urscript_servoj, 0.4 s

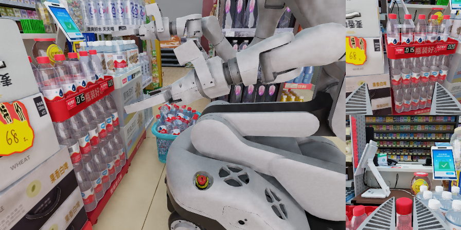R joints -45 -23 -23 -142 35 -48 -35, 621 -56 787, 97 21 -9, 22 -98 1, 30. L joints 128 -4 -8 -163 -5 18 -7, 337 253 613, 92 -2 -38, -2 -100 1, 119. Camera 88 673 782, 32 -86 -40, -94 -35 0
servoj([-0.7840, -0.3942, -0.3991, -2.4857, 0.6183, -0.8330, -0.6140]) # right
rq_move(191) # right
servoj([2.2270, -0.0687, -0.1448, -2.8372, -0.0888, 0.3077, -0.1186]) # left
rq_move(2) # left

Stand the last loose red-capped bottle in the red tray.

servoj([-0.6357, -0.3306, -0.4233, -2.3064, 0.6199, -0.8271, -0.5775]) # right
rq_move(255) # right
